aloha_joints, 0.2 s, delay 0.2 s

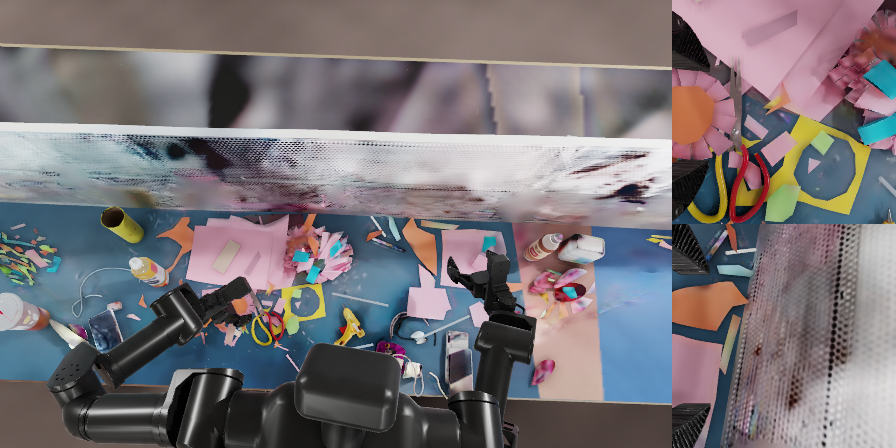R joints 11 -15 -17 -118 -1 47 33, 474 -340 219, 78 22 -59, 27 -96 0, 105. L joints 13 72 -26 -117 31 39 -16, 280 324 95, 23 -27 -93, -80 -60 -2, 77. Camera 73 27 1489, 34 2 -94, 9 -100 1
[0.231, 1.251, -0.454, -2.040, 0.535, 0.686, -0.281, 0.74, 0.190, -0.267, -0.291, -2.053, -0.016, 0.821, 0.572, 1.00]

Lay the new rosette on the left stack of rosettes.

[-0.230, 0.966, -0.694, -1.894, 0.239, 0.848, -0.554, 0.67, 0.190, -0.267, -0.291, -2.053, -0.016, 0.821, 0.572, 1.00]
